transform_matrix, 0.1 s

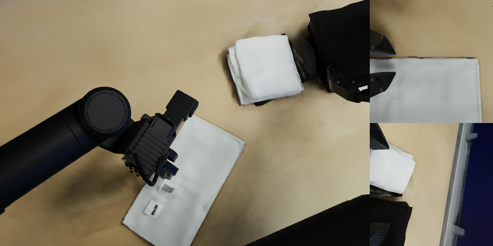R 375 -339 225, 79 19 -59, 26 -96 3, 108. L 301 70 39, 0 0 -100, -74 -67 -1, 31. Camera 157 52 856, 27 -8 -96, -29 -96 0
right matrix: 0.559 0.262 0.787 0.375 0.180 -0.965 0.193 -0.339 0.809 0.033 -0.586 0.225; gripper: 0.108
left matrix: 0.669 -0.743 0.005 0.301 -0.743 -0.669 0.004 0.070 0.000 -0.006 -1.000 0.039; gripper: 0.031

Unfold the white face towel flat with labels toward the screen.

left matrix: 0.668 -0.744 0.006 0.301 -0.744 -0.668 0.006 0.070 -0.001 -0.008 -1.000 0.034; gripper: 0.030
